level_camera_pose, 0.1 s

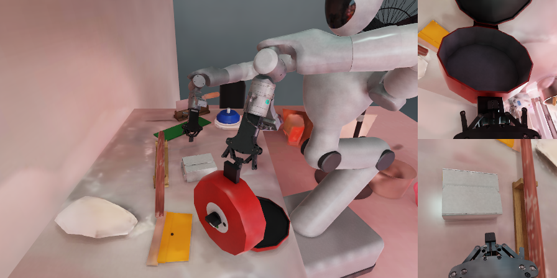R -82 540 920, -8 74 -67, -92 -31 -23, 0. L 67 367 489, -30 86 -40, 80 0 -60, 0. Camera 646, 0 51 86, 100 1 0
R480635480492574433408469477000 L517592372470586460580500440000

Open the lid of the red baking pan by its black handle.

L511592368
